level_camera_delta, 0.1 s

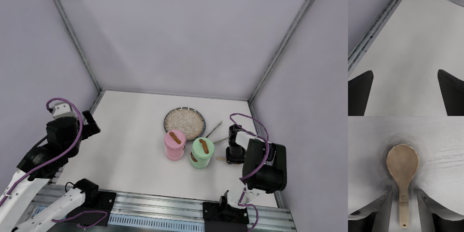R 331 817 342, 35 93 -8, -20 -1 -98, 35. L -375 537 372, -33 32 89, 92 -7 37, 89. Camera 834, 1 78 62, 100 -2 0

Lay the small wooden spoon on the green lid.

R499497502500499500501 L500500500500500500500
